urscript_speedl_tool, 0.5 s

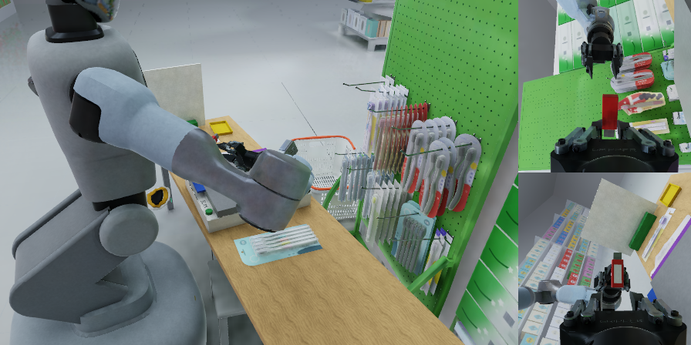R -112 571 1008, -69 17 71, 39 91 15, 39. L -154 581 1090, 93 -27 -24, 32 93 16, 21. Camera 1229, 0 54 84, 100 0 0

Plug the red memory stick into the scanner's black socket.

speedl(in_tool([0.000, 0.000, 0.000, 0.00, 0.00, 0.00]), a=5) # right
rq_move(156) # right
speedl(in_tool([0.028, -0.012, 0.012, 0.11, 0.03, 0.01]), a=5) # left
rq_move(255) # left
